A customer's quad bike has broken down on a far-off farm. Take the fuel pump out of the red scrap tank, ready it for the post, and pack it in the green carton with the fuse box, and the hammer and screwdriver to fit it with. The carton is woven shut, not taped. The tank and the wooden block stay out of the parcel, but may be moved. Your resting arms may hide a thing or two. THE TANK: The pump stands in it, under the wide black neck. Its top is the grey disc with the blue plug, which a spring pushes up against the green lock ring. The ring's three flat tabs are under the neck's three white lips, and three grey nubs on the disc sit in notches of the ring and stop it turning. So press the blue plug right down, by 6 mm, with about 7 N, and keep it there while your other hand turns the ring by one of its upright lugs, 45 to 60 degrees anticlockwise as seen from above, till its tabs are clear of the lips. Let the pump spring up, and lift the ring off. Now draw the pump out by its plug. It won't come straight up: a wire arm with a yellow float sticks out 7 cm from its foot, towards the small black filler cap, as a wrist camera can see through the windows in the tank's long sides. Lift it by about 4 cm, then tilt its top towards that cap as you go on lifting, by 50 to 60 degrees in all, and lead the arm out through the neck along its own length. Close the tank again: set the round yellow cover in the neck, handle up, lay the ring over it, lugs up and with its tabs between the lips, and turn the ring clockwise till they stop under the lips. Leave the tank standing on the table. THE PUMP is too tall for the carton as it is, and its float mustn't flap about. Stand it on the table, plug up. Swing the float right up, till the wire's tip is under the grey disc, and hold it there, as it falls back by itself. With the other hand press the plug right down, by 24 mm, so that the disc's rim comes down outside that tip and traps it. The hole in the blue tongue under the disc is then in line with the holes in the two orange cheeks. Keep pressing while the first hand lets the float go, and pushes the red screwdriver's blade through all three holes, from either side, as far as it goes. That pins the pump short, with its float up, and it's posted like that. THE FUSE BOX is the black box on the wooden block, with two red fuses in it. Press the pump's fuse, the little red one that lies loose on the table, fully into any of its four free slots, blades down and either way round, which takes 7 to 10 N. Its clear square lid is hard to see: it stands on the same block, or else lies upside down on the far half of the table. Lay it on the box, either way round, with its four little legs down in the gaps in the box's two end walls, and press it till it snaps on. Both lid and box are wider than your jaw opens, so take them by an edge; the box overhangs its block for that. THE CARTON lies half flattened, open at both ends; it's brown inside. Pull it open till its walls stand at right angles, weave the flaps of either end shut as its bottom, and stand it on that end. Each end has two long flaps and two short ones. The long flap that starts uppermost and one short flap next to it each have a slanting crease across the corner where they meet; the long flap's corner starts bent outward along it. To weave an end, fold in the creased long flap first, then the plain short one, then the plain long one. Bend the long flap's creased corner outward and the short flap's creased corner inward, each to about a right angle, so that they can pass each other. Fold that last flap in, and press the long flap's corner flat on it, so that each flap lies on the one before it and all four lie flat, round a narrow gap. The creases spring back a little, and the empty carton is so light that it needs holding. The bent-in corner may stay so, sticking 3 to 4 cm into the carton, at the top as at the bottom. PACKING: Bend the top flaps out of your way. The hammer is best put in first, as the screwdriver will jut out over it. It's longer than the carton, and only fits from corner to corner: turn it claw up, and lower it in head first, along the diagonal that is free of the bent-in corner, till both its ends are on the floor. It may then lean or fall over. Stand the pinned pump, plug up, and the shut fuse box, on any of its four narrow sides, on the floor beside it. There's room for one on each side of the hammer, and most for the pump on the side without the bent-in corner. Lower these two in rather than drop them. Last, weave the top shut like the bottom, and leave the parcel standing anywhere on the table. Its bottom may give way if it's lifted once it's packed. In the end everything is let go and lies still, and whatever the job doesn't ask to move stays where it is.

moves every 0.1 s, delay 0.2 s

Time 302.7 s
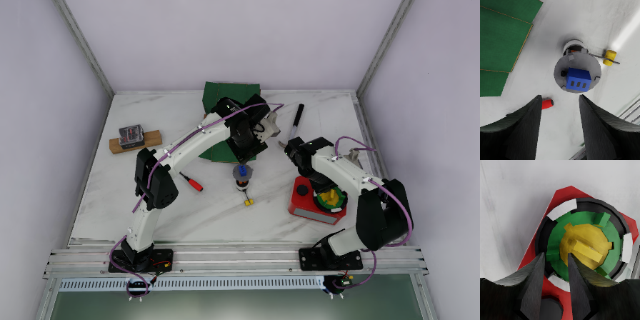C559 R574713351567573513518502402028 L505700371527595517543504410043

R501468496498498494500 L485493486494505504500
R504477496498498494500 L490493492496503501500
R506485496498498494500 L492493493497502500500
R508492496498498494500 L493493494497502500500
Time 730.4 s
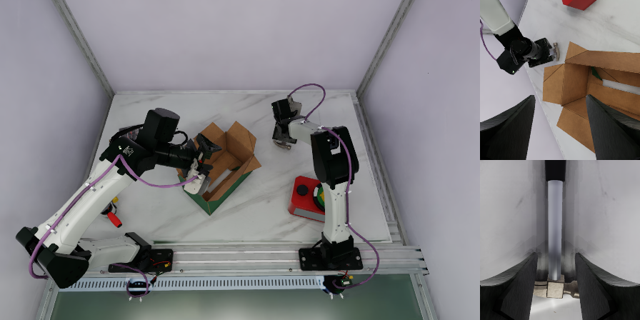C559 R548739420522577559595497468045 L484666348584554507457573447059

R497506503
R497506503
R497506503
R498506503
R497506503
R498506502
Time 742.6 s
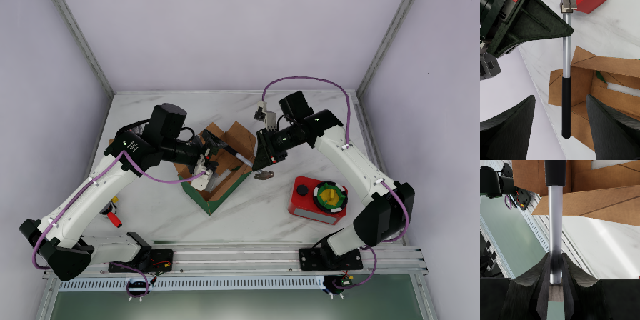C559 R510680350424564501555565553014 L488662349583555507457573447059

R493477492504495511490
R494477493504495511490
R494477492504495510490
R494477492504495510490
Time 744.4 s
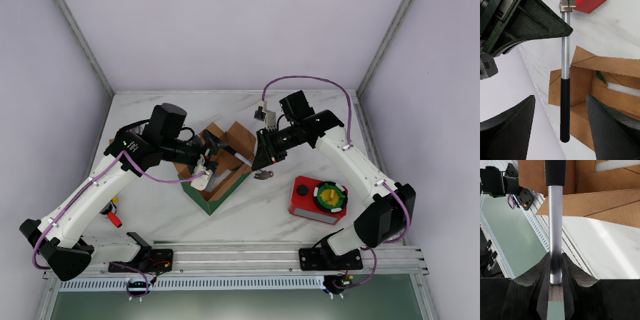C559 R509678350421562500552566554014 L488662349583555507457573447059

R496490497501497505490
R496491498501498505490
R496491497501497505490
R496491497501498505490
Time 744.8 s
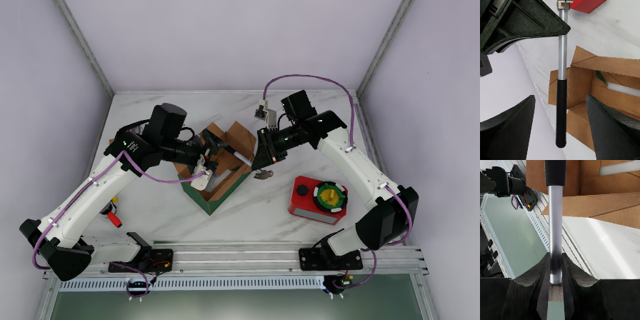C559 R509676349420560501550566556014 L488662349583555507457573447059

R496491497501498505490
R496491497501498505490
R496491497501498505490
R496491497501498505490 L508506502501501500495
R497492497500498504490 L514512504501501500495
R497493497500498503490 L521518507502502499490
R498494498500498503490 L523524511501501499493
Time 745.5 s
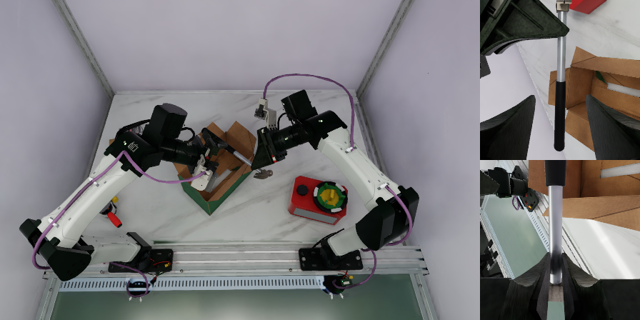C559 R509675349419559501549566557014 L489662348583555507456573447057

R498494498500498503490 L522527512501500500490
R498494498500499503490 L522525513501500499494
R497495497500498503490 L520521511502499499493
R497495497500498503490 L518518509
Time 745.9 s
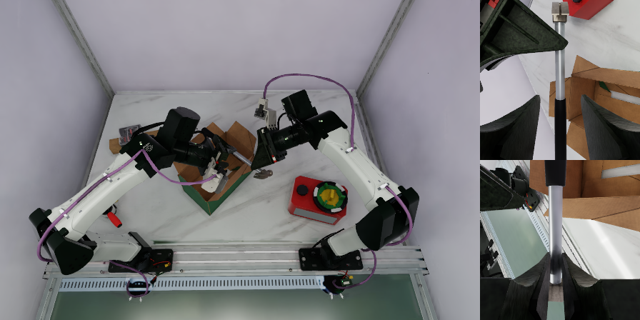C559 R509675349419559500548566557014 L496668350583555504454573450046

R498495498500499503490 L513513507
R498495498500499503490 L512512506
R498495498500499503490 L510512506
R498495498500498503490 L510514505
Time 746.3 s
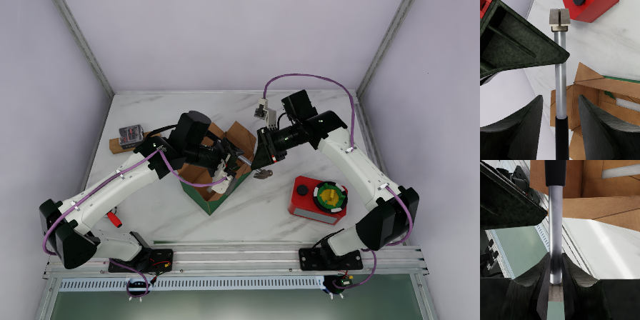C559 R508675349419558500548567557014 L501671351584554504454574451041

R498495497500499503490 L506514504
R498495497 L505513504499498500494
R498496498 L505513504499498500494
R498497498 L507514503
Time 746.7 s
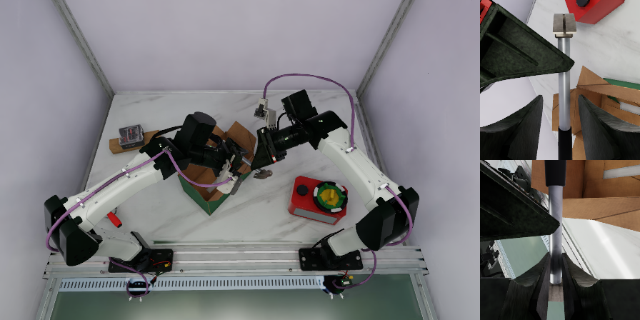C559 R508675349418558500547567557014 L504673352584554505455575451040

R498497498 L508515503
R498498498 L505514503
R499498499 L503511503
R499498499 L500510503
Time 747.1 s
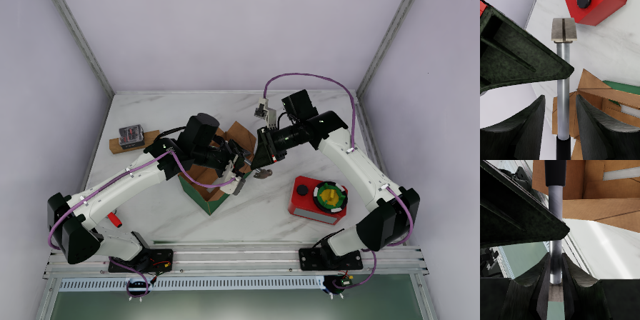C559 R508674349418557501547567558014 L506674352584554505455575451036

R499498498 L500510502
R499498498 L500510501
R499498498 L499510501
R499498498 L499511501
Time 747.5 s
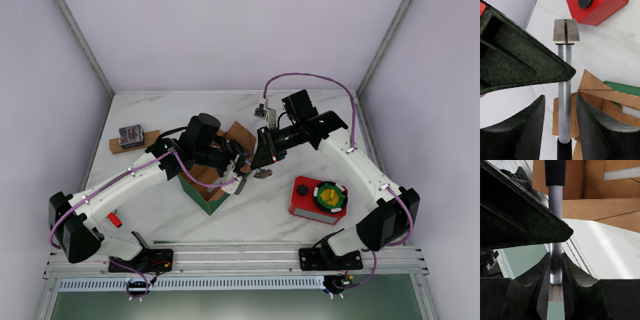C559 R508674349418557501547567558014 L507674353584553505455575451036

R498498498 L499511501
R498498498 L499511501
R499498498 L499510502
R499498499 L499510502
R499498499 L499509502
R499498499 L499510502
R499498499 L499510502
R499498499 L499510502
R499499499 L499509502
L499510502
L499508501
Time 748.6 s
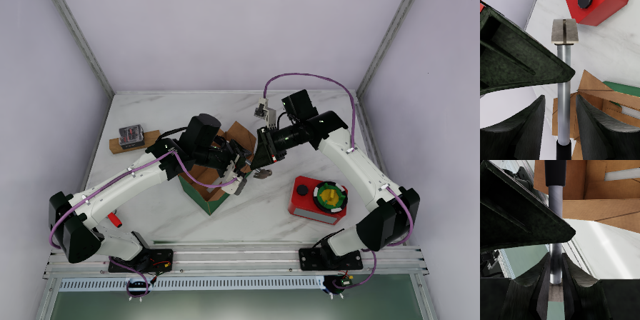C559 R508674349418557500546567558014 L507674352584553505455575451036

L500506502
L499506502
L499506501
L499506501
L499506501
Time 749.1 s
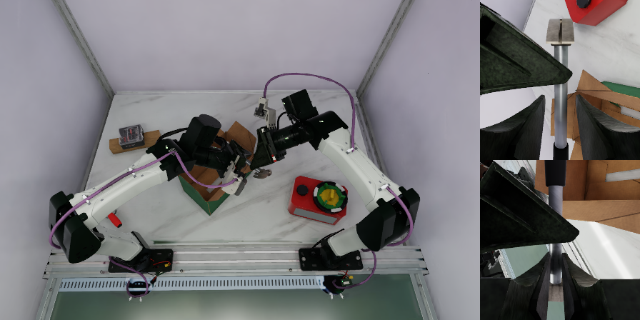C559 R508674349417556500546567558014 L507675353584554505455575451036

L499506501
L499506501
L499505501
L499500500500499501500
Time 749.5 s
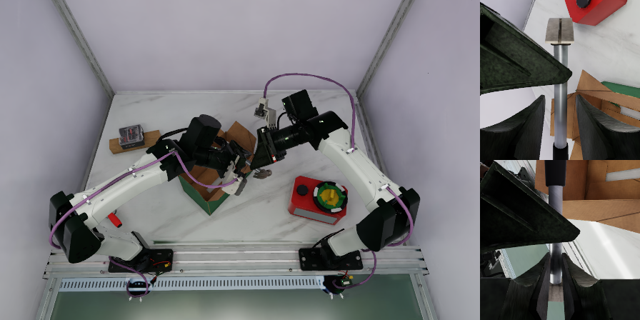C559 R508674348417556500546568557014 L506676353584554505455575451036

L498495500501499502500
L497492499501499503500
L496490497501499504500
L497488497501500503500
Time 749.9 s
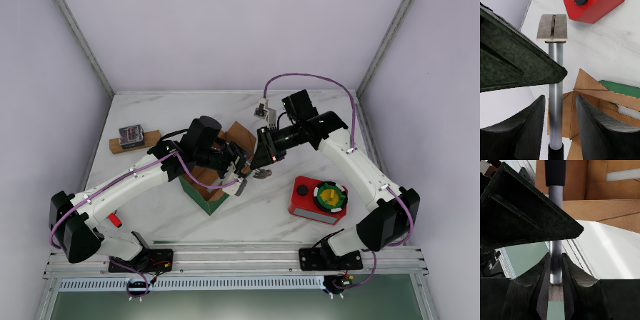C559 R508674348417556500546568557014 L506677353583555506455574450036

L498489498
L498492499
L499493499
L500492499
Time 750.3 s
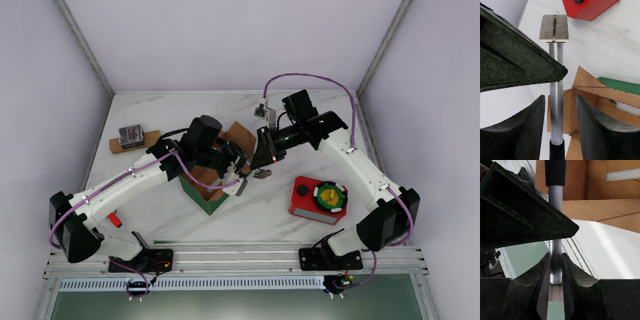C559 R508674348417556500546568557014 L505676352582557507454573449036

L500491500
L500491500
L500491499
L501491500
L501491500
L501491500
L501491500
L500490499
L500491499
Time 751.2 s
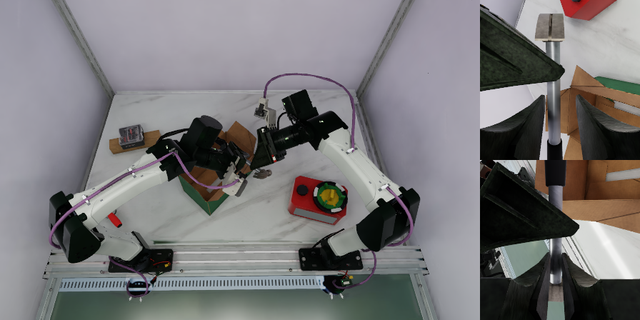C559 R508674348417556500546568557014 L505676352581558507453572449036

L500495499
L500498499
L500498499
L500498499
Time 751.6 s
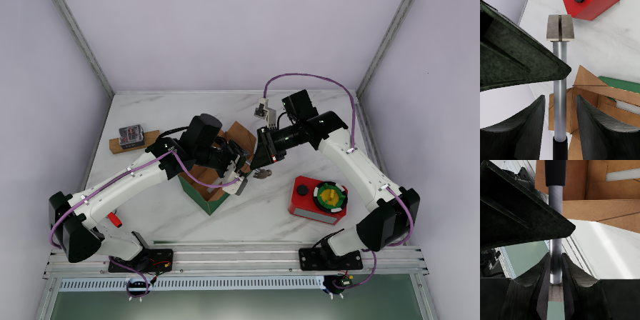C559 R508674348417556500546568557014 L505675352582557507454573449036

L500497499
L500497499
L500497499
L500497499
L500497499
L500497499
L500498500
hold
L500499500500500500464
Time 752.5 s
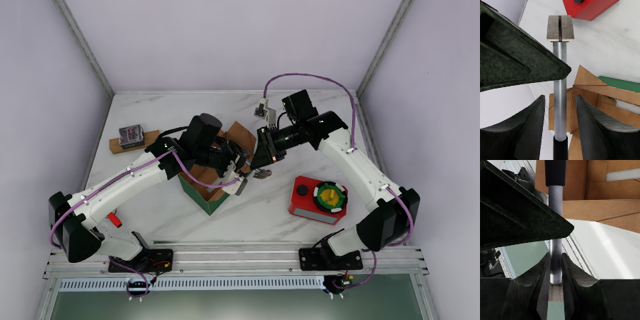C559 R508674348417556500546568557014 L505674352582557507453573449036

L500500500500500500464
L500500500500500500476
L501499500500500500488
L501499500500500500487
